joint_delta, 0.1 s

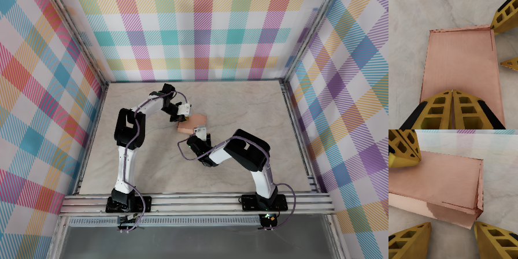R joints 53 117 47 29 40 28, 347 -22 18, 86 7 -50, 10 -100 2, 52. L joints -19 131 102 -43 37 76, 438 46 54, 1 -64 -76, -98 14 -14, 0. Camera -162 0 963, 50 0 -86, -1 -100 -1

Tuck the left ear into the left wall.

R499480469527475475499 L500504504490500502500
